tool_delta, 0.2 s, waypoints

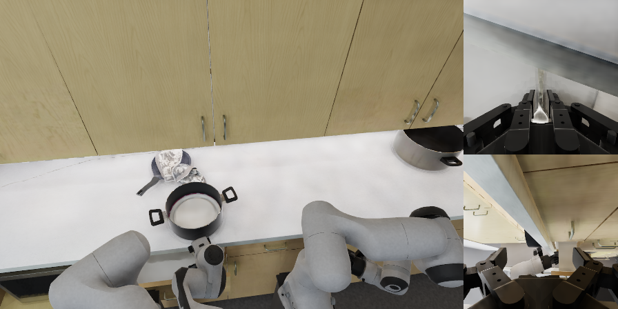R 404 1206 606, -91 -15 38, -16 99 0, 85. L -136 1272 584, -23 92 32, 88 5 48, 16. Camera 1149, 0 71 71, 100 0 0

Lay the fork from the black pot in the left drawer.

R500500500500500500501 L500499496500500500507
